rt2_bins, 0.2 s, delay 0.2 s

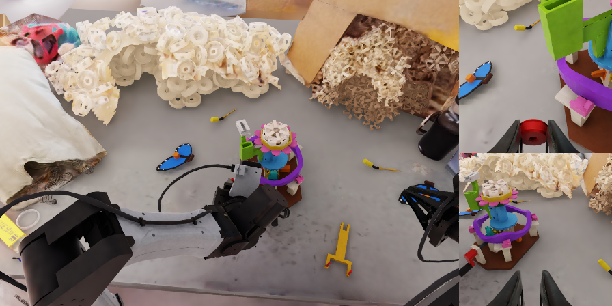R 295 -326 227, 74 63 -21, 64 -77 -5, 16. L 338 32 124, 88 21 -43, 11 -96 -24, 20. Camera -66 -12 752, 62 8 -78, 13 -99 0

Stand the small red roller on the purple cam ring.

0 128 128 128 128 128 128 213 132 116 127 123 122 127 255
